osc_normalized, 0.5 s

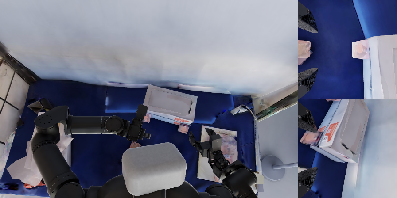R 347 -251 150, 79 22 -57, 26 -97 -1, 78. L 324 65 100, 19 -6 -98, -27 -96 0, 77. Camera 66 7 1240, 38 1 -93, 5 -100 1

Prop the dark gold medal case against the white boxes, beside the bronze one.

[0.000, 0.000, 0.000, 0.000, 0.000, 0.000, -0.69, -0.182, 0.058, -0.056, 0.131, 0.436, -0.019, -0.70]
